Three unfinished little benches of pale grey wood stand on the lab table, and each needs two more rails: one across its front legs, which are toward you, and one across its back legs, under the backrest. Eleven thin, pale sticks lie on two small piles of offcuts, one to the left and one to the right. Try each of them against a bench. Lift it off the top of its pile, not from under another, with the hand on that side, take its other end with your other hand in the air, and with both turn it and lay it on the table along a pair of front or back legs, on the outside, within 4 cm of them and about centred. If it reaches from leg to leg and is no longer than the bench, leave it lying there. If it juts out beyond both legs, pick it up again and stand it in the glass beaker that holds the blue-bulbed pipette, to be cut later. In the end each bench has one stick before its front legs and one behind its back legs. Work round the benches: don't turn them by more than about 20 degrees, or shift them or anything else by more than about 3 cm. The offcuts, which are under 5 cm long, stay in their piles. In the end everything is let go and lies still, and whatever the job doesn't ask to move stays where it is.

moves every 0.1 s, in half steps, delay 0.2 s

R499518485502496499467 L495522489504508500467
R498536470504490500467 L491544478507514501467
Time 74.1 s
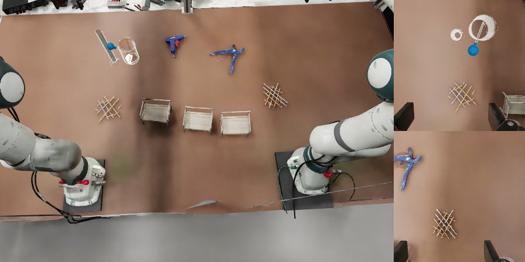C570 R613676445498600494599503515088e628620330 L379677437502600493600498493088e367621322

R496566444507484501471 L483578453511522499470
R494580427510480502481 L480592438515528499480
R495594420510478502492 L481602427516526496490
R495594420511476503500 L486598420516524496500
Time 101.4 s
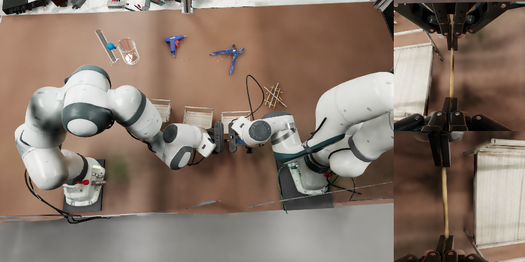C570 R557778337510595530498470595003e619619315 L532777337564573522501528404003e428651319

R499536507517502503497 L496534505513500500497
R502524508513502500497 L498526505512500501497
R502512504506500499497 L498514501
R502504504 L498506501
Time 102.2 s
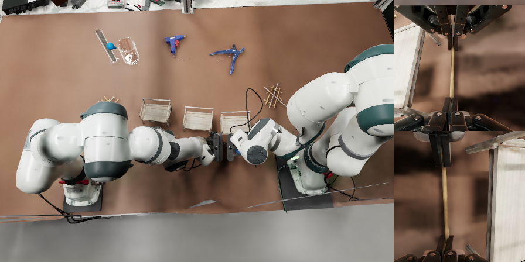C570 R557786338508591541498459591003e604622319 L532784338564571530501538407003e436658301

hold
hold
hold
R503500501500502500514 L497500499500500500514
R501498502500502500508 L497500499500500500508
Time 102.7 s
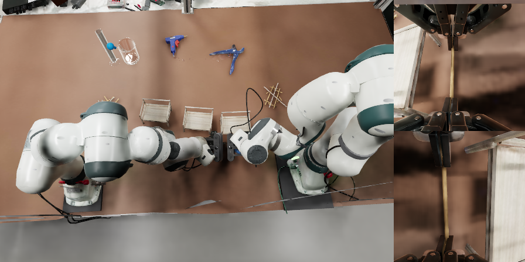C570 R557785338508591540498460591003e605622319 L532784338564571530501538407003e436657301

R501484497493500499506 L499488498496500500507
R491468491487498500500 L504474500490500498500
R499448494480500501500 L504458503484500499500
R501438493476500501500 L501452502481500498500
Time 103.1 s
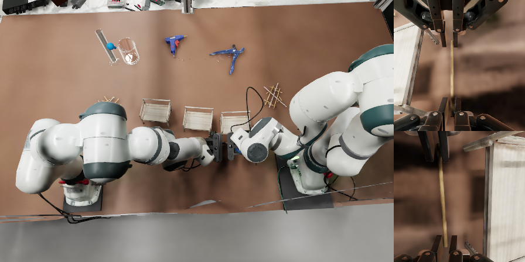C570 R557782339509593536499463593011e611621317 L531782337564572527501534406011e434655303

R512424501473506500500 L498438501479502499500
R521416510477510498500 L493430504478504500500
R524430512486508498500 L486432516480508501500
R522450516494508501500 L485440523485510501500
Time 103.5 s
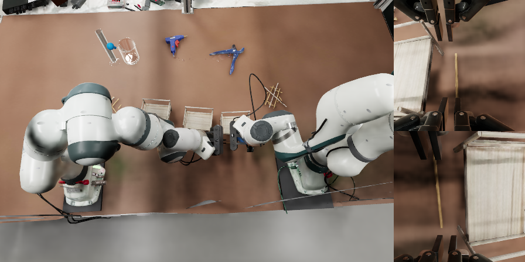C570 R560767340510597520503479598011e631618310 L530771337564576516500520402011e425645313

R536456527496516500500 L482456522492510502500
R548442541494522501500 L485460519494510501500
R570444563492528502500 L472446532493516504509
R585464574490534503500 L466454540491518505509
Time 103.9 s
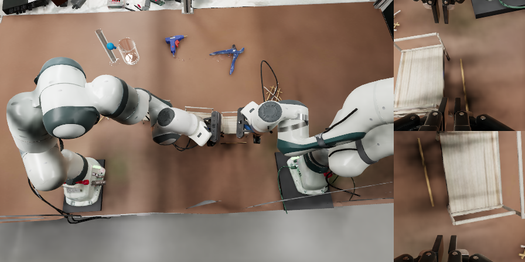C570 R570754348512598514518484597011e653622304 L526759341563578504491512401012e409637329

R553488547495520503500 L465448549493516504506e393500608
R550494549496520502500 L464464543491520505500e390520619
R529500526498516501500 L465460549491522505500e379534620
R559498558495522503500 L453456571489530505500e349564640
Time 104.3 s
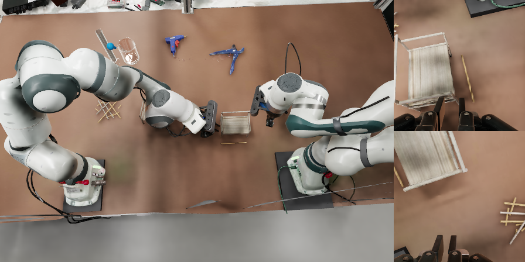C570 R581752357513599507534489593011e663627298 L520754347560580495481508402020e394637343

R532498533497516504500 L461456560490524503500e376556604
R557510554496522502500 L447458572488530504500e367576595
R569518566496532505500 L434468578488536511500
R590544584494534505500 L426470589485540514500
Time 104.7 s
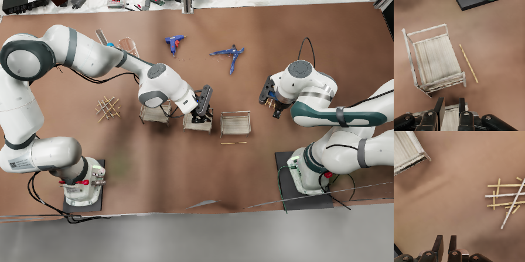C570 R594753367512599501551493585011e660626297 L507747361551583477459500409020e370649364

R582560582494532505500 L428468593488540515500
R562582565495528503500 L432470582489540514500
R554588562497524504500 L436472582492538515500
R538574544499516503500 L450478568493528513500
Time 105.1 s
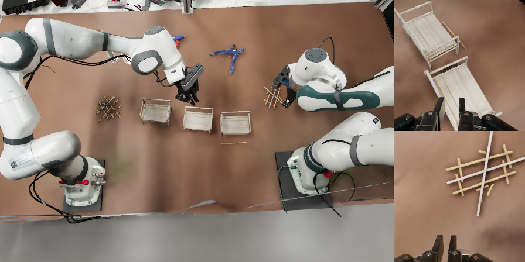C570 R609764380508600494569499573011e650622305 L492742377534585460437489423020e358659372

R525558532499510503500 L466484553494520510500
R506524517 L489496523497510504500
R501508511 L501502511
R497496504 L504504503
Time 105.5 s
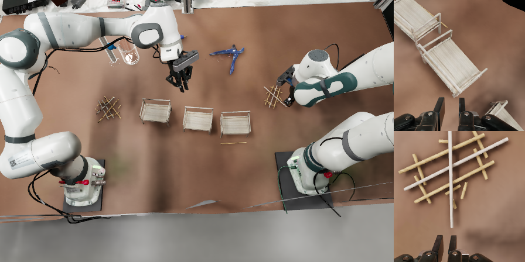C570 R616777386506600492575501566011e638619322 L484739387520585452426481435020e359661373

L503502505
R500500504 L502500508
R500500504 L504500507
R500500504 L503502505
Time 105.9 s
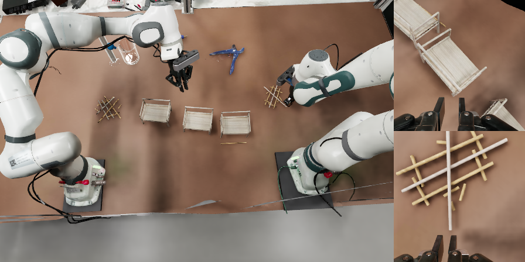C570 R616776386505600493575501566011e637619323 L484739387521585452426482435020e360662374

hold
hold
hold
hold
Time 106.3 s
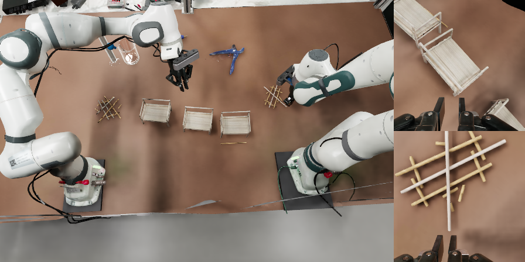C570 R616776387506600493575501566011e637619324 L484739387521585452426482435020e360662374

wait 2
R493520508
R486538516
R486548516
R489542510
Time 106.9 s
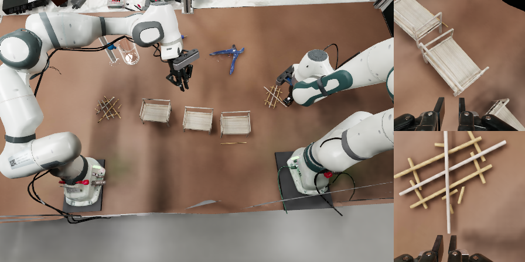C570 R614780388506600493575500566011e632620328 L484739388521585452426482435020e360662374

R495522503
R497512499
hold
hold
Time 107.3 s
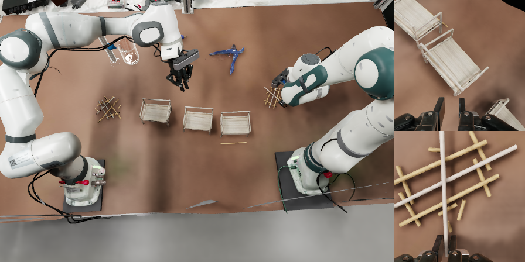C570 R613786389506600493575500566011e622622336 L484739388521585452426482435020e360662374

R500500500500500500489
R500500500500500500489
R500488500500500500493
R500474500
